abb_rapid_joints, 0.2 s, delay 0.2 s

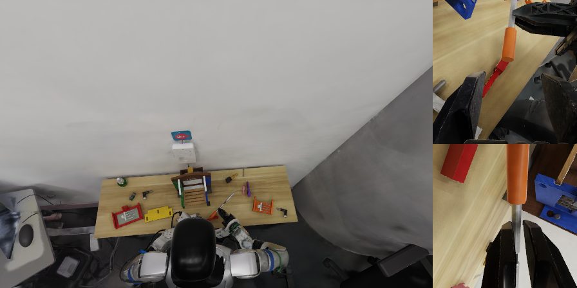R joints -17 -49 72 -4 -64 29 -13, 218 -85 64, 73 52 -44, 17 49 85, 7. L joints -1 35 -40 -3 -36 2 -20, 164 3 69, 41 -81 -41, -68 -57 45, 45. Camera 30 -40 1205, 43 -2 -90, -1 -100 2
T_ROB_R: MoveAbsJ [-17.1,-49.0,72.4,-4.4,-64.5,29.3,-13.5], vmax, fine, tool0;
T_ROB_R: g_MoveTo 7.2;
T_ROB_L: MoveAbsJ [-1.1,35.2,-40.2,-2.7,-36.1,2.2,-19.8], vmax, fine, tool0;
T_ROB_L: g_MoveTo 45.3;

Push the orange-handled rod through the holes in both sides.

T_ROB_R: MoveAbsJ [-17.0,-47.6,74.4,-4.2,-66.8,29.2,-12.6], vmax, fine, tool0;
T_ROB_R: g_MoveTo 0.0;
T_ROB_L: MoveAbsJ [-1.3,35.2,-40.5,-3.1,-36.0,2.3,-19.7], vmax, fine, tool0;
T_ROB_L: g_MoveTo 45.0;
